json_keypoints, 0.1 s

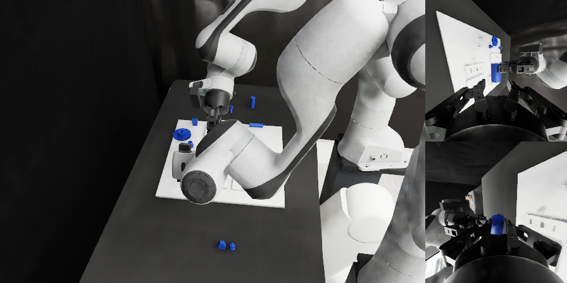R 473 -43 158, 0 87 -50, 0 -50 -87, 31. L 445 16 180, 0 -87 -50, 1 -50 87, 55. Camera 345 798 880, 11 -76 -64, -99 -15 0
{"right": {"points": [473.6, -147.2, 218.0, 473.4, -30.7, 179.8, 473.3, -56.2, 135.9]}, "left": {"points": [445.0, 120.4, 239.6, 444.9, -2.3, 212.3, 444.4, 34.8, 147.5]}}

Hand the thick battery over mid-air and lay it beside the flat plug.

{"right": {"points": [473.5, -147.2, 218.0, 473.4, -38.4, 166.5, 473.3, -48.5, 149.2]}, "left": {"points": [446.1, 112.7, 234.5, 445.1, -10.1, 207.5, 444.4, 27.1, 142.4]}}
